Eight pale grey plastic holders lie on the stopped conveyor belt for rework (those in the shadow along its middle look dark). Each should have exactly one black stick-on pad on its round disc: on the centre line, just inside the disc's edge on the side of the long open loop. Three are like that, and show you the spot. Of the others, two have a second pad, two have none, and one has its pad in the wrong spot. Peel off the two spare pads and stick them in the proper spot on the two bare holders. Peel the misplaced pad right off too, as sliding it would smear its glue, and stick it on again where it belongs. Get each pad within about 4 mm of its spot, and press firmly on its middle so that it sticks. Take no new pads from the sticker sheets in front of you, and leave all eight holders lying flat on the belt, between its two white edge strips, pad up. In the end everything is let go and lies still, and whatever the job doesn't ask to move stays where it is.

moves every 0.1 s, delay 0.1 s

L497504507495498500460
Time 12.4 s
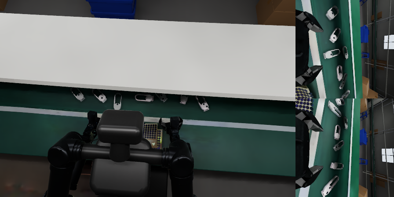C572 R527791310492558581600503508106e532729186 L418794317520559578597498477107e393731197

L495508514490497501460
L489508532483494502460e497548554
L485512543476491503460e507565587
L482510555475491504460e522568616
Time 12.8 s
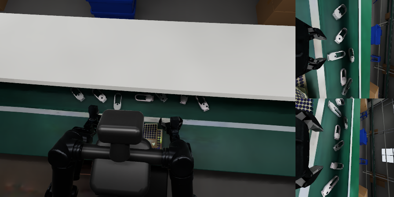C572 R527791310492558581600503508106e532729186 L415801320514576564599495484061e393741209

L483510560473490503471e494546635
L484511562472489502486e473519640
L474519558465489504500e465498645
L470519560462488504500e471485648
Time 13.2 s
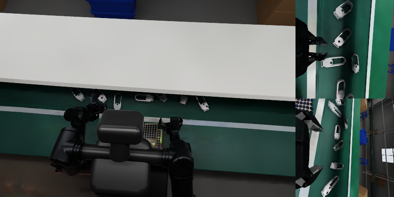C572 R527791310492558581600503508106e532729186 L413808333507591542600495495026e393755242

L467515563460487504500e476471649
L468508555466489504500e480466626
L471502545474490504500e485464599
L478497529484493504500e490473560
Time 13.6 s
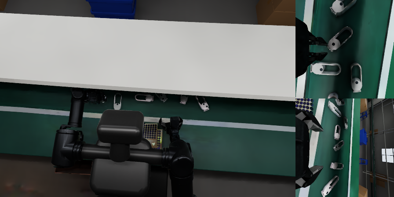C572 R527791310492558581600503508106e532729186 L408816346503600509600497507025e387752273

L489496514496498503500
hold
hold
hold
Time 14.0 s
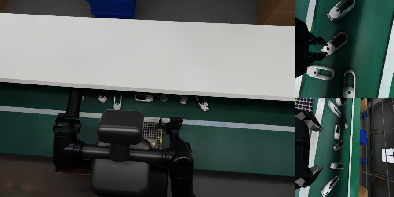C572 R527791310492558581600503508106e532729186 L404815352500600500599500511025e385746286

hold
L500507499
L500515498
L500517498
L500515498e487493502
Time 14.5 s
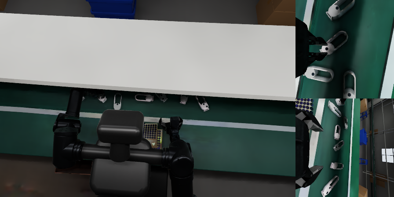C572 R527791310492558581600503508106e532729186 L404819351500600501599500510025e385746286

L500511499e485491503
L496508499
L499505500
L500503501
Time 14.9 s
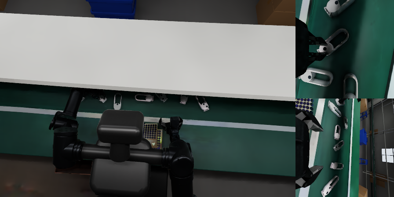C572 R527791310492558581600503508106e532729186 L404823351500600500599500510025e381744286

L500502501
Le495496502
Le495496502
hold
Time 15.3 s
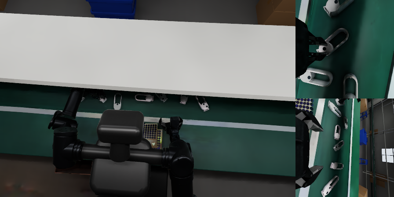C572 R527791310492558581600503508106e532729186 L404823351500600500599500510025e380744287

L499501501
L500500501
L500500500500499500483
L499501500500500500483
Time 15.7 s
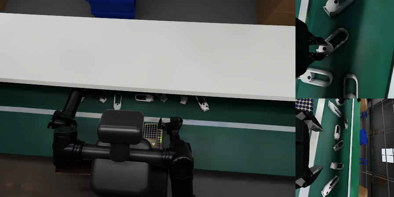C572 R527791310492558581600503508106e532729186 L404823351500600500599500510023e380743287

L499501500500500500488
L497501500
L497501500
L498501500
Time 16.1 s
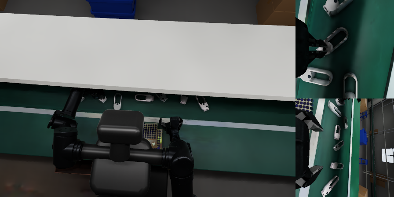C572 R527791310492558581600503508106e532729186 L404823351501600500599499510012e379743286

L498500499505500501505
L498500499510500502500
L499495497506500501500e486501483
L500490497e490497495
L496485503498500500500
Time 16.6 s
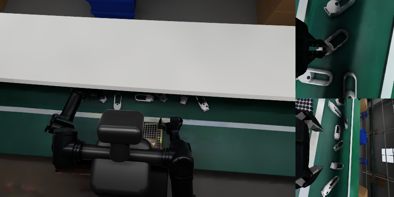C572 R527791310492558581600503508106e532729186 L404822351499600508599500511012e376744282

L496483508497500499500
L491485514496500499500
L489487517496500499500
L492491514497500500500
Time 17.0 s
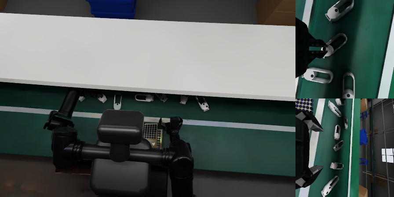C572 R527791310492558581600503508106e532729186 L401817353500600502599500510012e376741286

L496494510e495486515
L500498504e493489509
L497500502
hold
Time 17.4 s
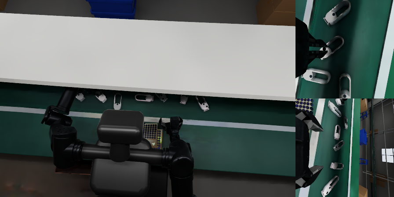C572 R527791310492558581600503508106e532729186 L399815356499600500599501510012e374737291

L501500501
L502499501
L502499501
hold
L503507498
L506515494
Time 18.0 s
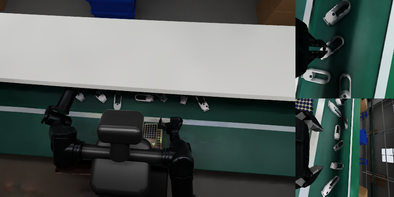C572 R527791310492558581600503508106e532729186 L399816356499600501599501510012e374737291

L505518493
L503516496
L500510499
L500505500
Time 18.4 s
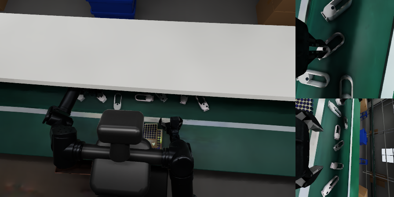C572 R527791310492558581600503508106e532729186 L400822355499600501599500510012e375738291

L501502500
L501502500
Le497496503
Le497496503
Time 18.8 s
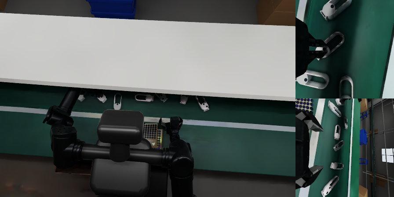C572 R527791310492558581600503508106e532729186 L401823355500600501599500510012e376738291

L498500500
L500499500
hold
hold
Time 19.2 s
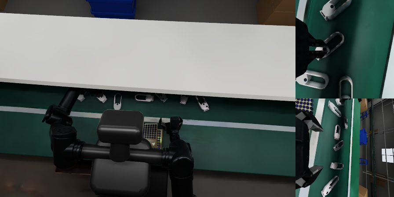C572 R527791310492558581600503508106e532729186 L400822355499600501599501510012e375737292

hold
hold
hold
L499501500
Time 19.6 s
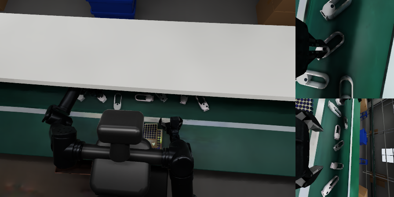C572 R527791310492558581600503508106e532729186 L401823355499600501599501510012e375737292

L499502499
L499503499
L499503499
L500502500
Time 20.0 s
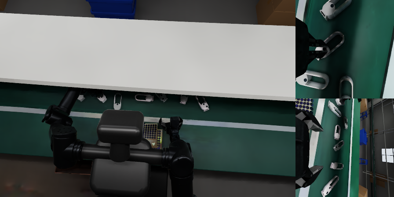C572 R527791310492558581600503508106e532729186 L400823355500600501599500510012e375737292

L500502500
L500501500499500500514
L500501500499500500507
L500497500
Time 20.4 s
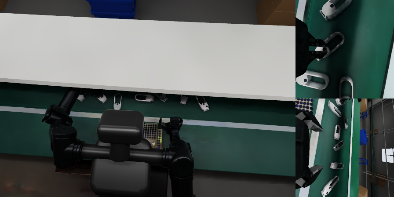C572 R527791310492558581600503508106e532729186 L400823355500600500599500510017e375737292

L503493499
L501494499500500500480
L499498499500500500481
L499503499500500500489
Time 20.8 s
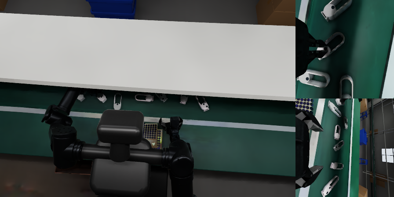C572 R527791310492558581600503508106e532729186 L400821354500600500599500510005e375737292

L500505500
L500505500
L501504500
L501503500
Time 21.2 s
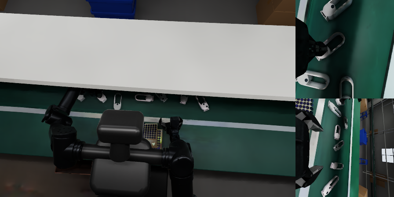C572 R527791310492558581600503508106e532729186 L400823354500600500599500510000e375737292

L501504500
L501503500
L501503500
L501503500
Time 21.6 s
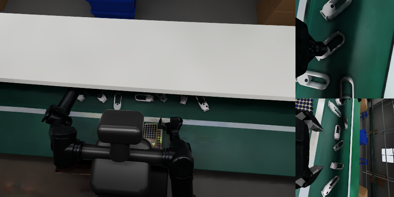C572 R527791310492558581600503508106e532729186 L400823354500600500600500510000e375737292

L501503500
L501499500
L501496500
L501487500500500500526
L500479501500500500526e490494498
L499482501501500500520e490494498
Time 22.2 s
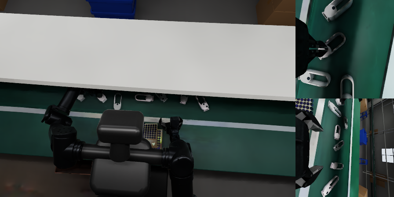C572 R527791310492558581600503508106e532729186 L401820354500600499599500510012e374737291

L498488501501500501505
L500495500
hold
hold
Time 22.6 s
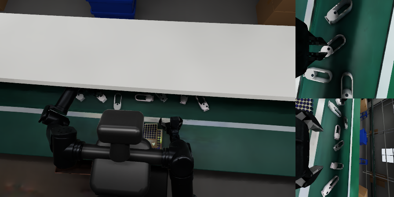C572 R527791310492558581600503508106e532729186 L401815354499600500599500510024e371736290

hold
R499505508495499499460 L499493496506501500540
R497509515490498498460 L498486492512502500540
R494510535483496496460e526553562 L497478479521503501540
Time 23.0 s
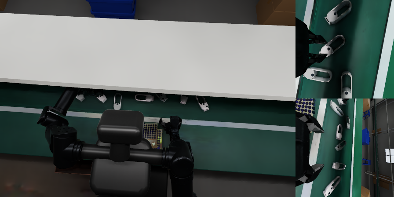C572 R526794310492564577600503508089e533733189 L400813354499600506600500510045e368736286

R496505530488496497460e526540551 L499484480516503501540
R496503544486494495460e520548581 L500480470520505501540
R494514547477494494470 L498476471526504501527
R493510562476493494486e541531643 L499476460525505501512
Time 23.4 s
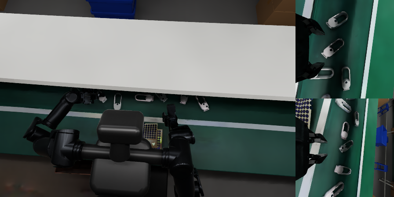C572 R525801318492582556599500513034e540748211 L399804349498593538600499506099e356733266

R493500550487495497500e543508602 L501491470512503501500
R502512546478494494500e550489617 L501498479505502501500
R504519554470493491500e543472642 L499494490507501501500
R505521559467493490500e529458652 L500496491504501500500
